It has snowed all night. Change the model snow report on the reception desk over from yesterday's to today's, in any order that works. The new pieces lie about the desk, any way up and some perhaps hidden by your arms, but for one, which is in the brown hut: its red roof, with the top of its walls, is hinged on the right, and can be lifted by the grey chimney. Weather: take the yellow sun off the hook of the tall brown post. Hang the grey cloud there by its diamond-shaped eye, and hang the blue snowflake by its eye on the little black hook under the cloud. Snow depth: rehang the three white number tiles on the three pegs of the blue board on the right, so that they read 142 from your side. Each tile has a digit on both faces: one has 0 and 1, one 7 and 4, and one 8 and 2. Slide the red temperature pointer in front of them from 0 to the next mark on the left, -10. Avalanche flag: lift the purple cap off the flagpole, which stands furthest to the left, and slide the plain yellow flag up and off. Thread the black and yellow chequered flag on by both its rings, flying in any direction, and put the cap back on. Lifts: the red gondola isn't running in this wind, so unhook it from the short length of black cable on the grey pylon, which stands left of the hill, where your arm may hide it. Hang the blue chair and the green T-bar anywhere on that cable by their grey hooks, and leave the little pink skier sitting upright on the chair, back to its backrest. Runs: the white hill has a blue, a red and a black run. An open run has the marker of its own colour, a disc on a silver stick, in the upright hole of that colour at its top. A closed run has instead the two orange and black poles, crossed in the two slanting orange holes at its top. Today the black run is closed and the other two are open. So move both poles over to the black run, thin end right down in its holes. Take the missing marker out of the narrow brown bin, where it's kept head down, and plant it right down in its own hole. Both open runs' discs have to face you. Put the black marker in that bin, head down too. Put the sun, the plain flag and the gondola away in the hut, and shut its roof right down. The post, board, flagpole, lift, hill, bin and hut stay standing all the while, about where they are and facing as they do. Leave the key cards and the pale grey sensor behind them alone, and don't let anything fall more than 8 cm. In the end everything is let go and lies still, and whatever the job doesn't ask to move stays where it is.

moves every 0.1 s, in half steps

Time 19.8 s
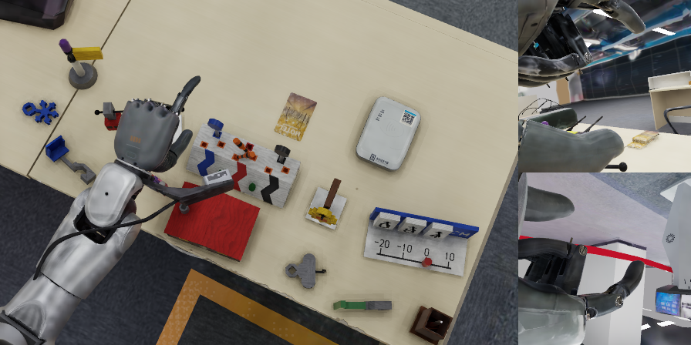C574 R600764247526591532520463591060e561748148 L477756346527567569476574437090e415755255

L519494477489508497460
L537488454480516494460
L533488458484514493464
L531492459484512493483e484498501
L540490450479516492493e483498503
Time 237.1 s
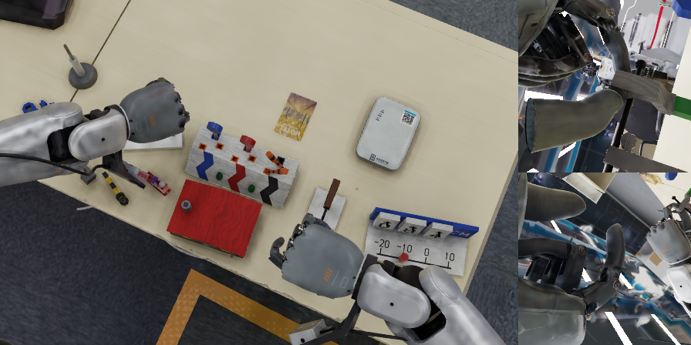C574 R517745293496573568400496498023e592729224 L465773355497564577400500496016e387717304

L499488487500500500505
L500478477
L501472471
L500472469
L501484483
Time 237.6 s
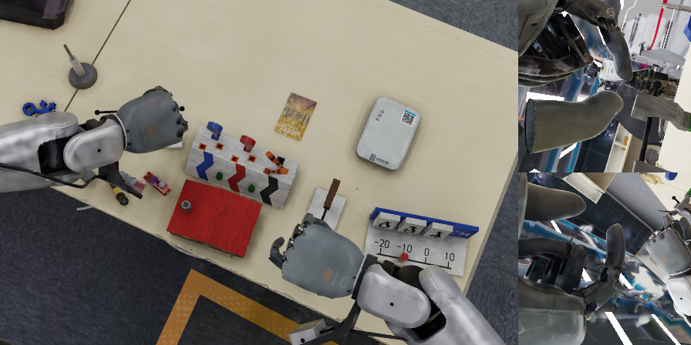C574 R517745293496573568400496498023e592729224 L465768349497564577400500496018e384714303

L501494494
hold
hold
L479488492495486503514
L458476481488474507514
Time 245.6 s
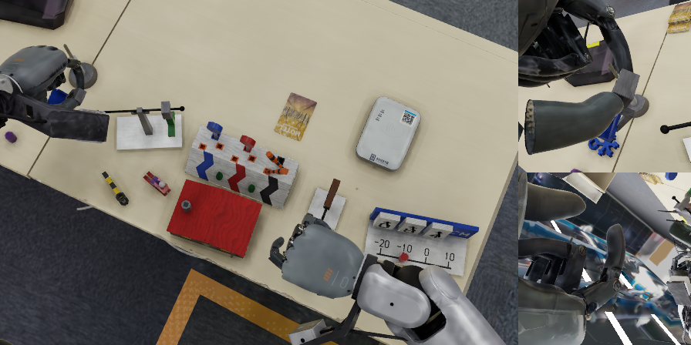C574 R517745293496573568400496498023e592729224 L432756355520598495468502405020e383738276

L504506526494484468490
L504510526494482468490
L506514525494482468490
L504512526494484468490
L504512526494484468490
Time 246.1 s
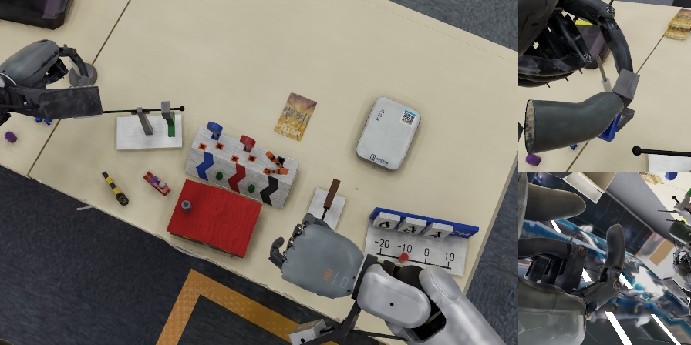C574 R517745293496573568400496498023e592729224 L433759362548588496484504401020e390743275

L505512527496482470490
L507514524496482470490
L507514524496484467490
L509520515494484468490
L512526509494482468490
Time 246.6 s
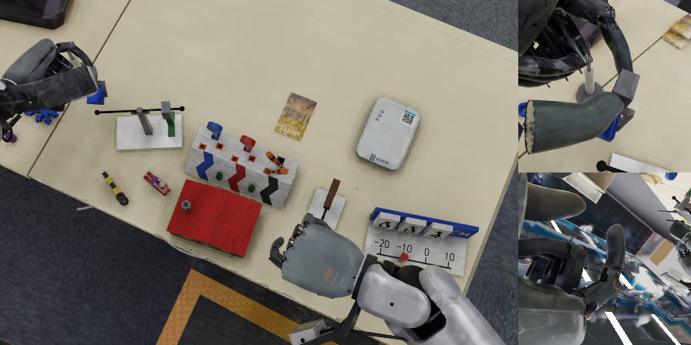C574 R517745293496573568400496498023e592729224 L435763367570571502500502400020e398747274

L515528491496490479490
L513524480498496492490
L510520478498498497490
L510516482
L508514486
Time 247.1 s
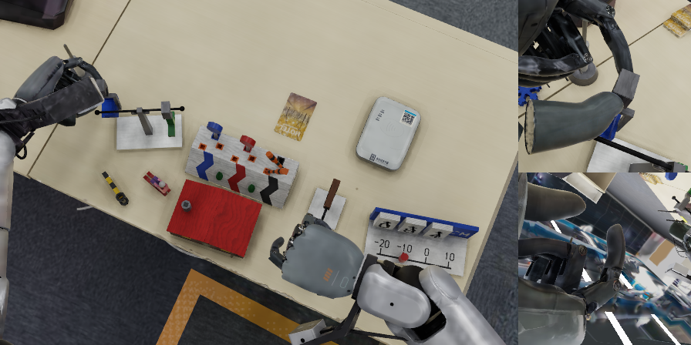C574 R517745293496573568400496498023e592729224 L437769363576565503504500400020e402750270

L507510489501500497490
L507508489
L507508489
L507508489
L508510490501498497490
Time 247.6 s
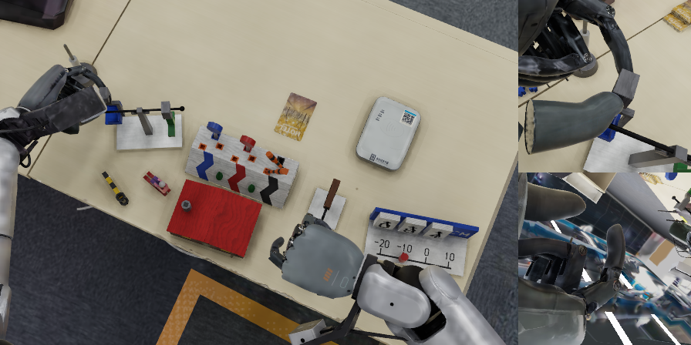C574 R517745293496573568400496498023e592729224 L438771361577564504505500400020e402751267

L506506494
L502502496
hold
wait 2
L503498493501502502490
L502498487504504502490
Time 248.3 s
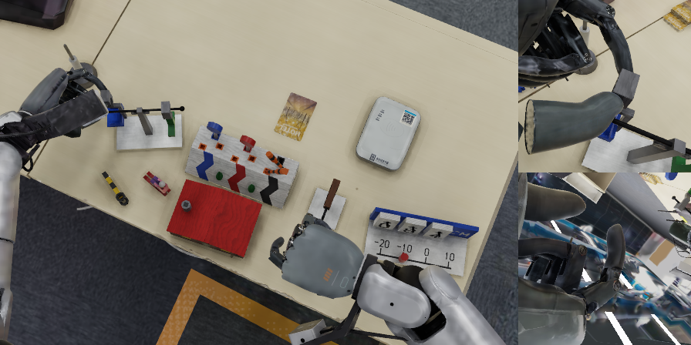C574 R517745293496573568400496498023e592729224 L439771359577564504505501400020e403751266

L501500483
L501502483
L503500489
L502504492
L501506490
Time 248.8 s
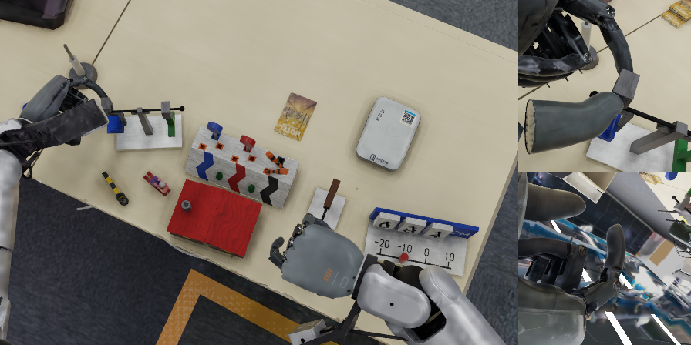C574 R517745293496573568400496498023e592729224 L439771356576564504504502400020e402751263

L500504493
L501506497
L502510499
L501512497
L502508499
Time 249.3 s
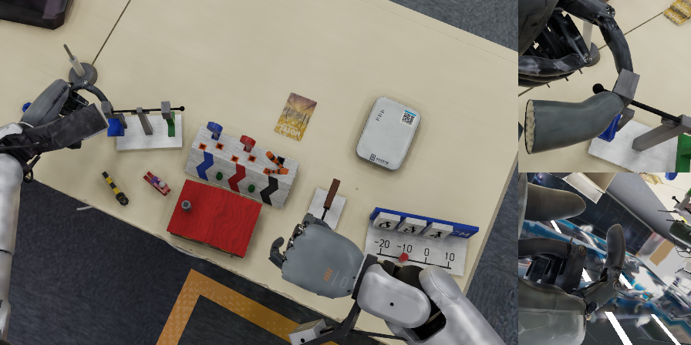C574 R517745293496573568400496498023e592729224 L439773355576564504504502400020e402751262

L502504499
hold
hold
hold
L502502499500500500514
L500502500500500500507
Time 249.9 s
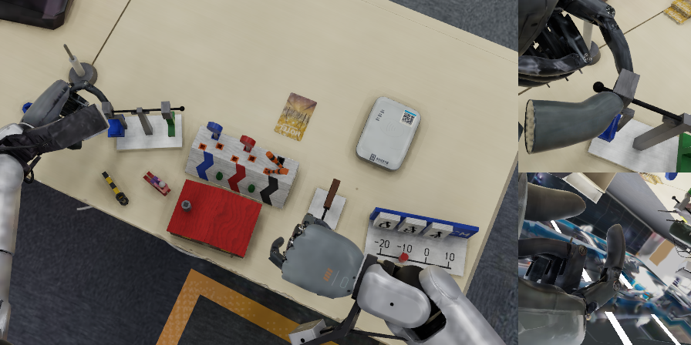C574 R517745293496573568400496498023e592729224 L439773355576564504504502400020e402751262

hold
hold
hold
hold
L499500498498500501508
L499498498498500501508
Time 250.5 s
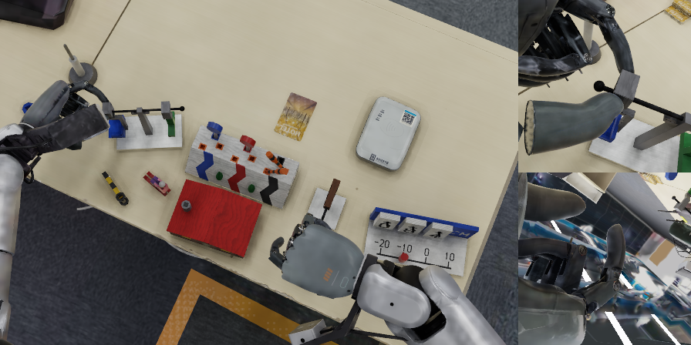C574 R517745293496573568400496498023e592729224 L439774355576565504504501400023e402751262

L486486497500500500505
L475476497
L467474499
L467474499
L479484501
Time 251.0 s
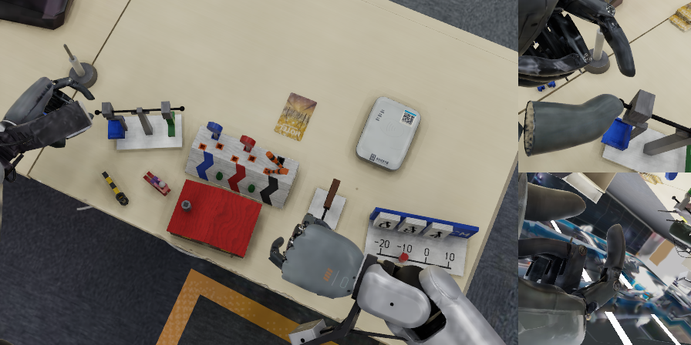C574 R517745293496573568400496498023e592729224 L433769355576564504504501400024e399751261

L493494500
hold
hold
hold
hold
L515486479501514502500
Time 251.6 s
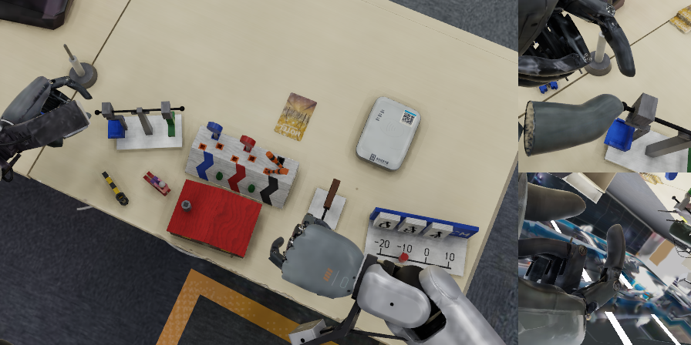C574 R517745293496573568400496498023e592729224 L434768354576565503502501400024e398750261

L528472457501528506500
L532472450502534508500
L534476448502534508500
L536488447502534508500
L534496448502532508500
